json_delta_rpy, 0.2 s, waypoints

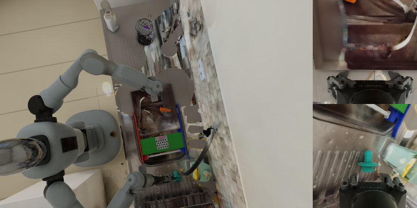R 579 -354 74, 70 -30 -65, 71 33 62, 57. L 568 271 7, 0 17 -99, -100 -1 0, 102. Camera 537 16 1456, 3 9 -100, 98 -19 1

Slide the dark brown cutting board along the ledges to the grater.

{"right": {"position": {"x": -0.1, "y": 0.1, "z": 0.0}, "grip": 0.57}, "left": {"position": {"x": -1.9, "y": -5.1, "z": -0.2}, "rotation": {"roll": 0.0, "pitch": 0.2, "yaw": -0.1}}}
